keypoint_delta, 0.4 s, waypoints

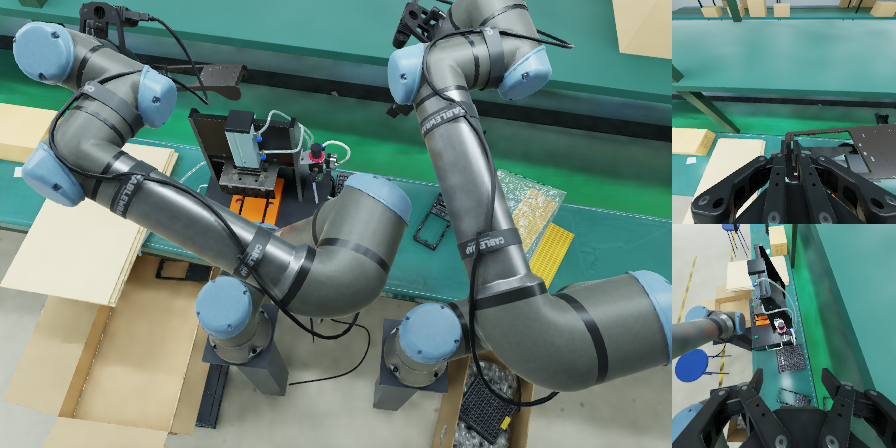R 117 691 648, -43 89 12, 30 2 96, 87. L -357 657 679, 8 74 67, 99 0 -12, 13. Camera 1899, 0 88 47, 100 0 0

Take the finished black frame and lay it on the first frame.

R452444545492480462466502476 L639498519487500501512499498
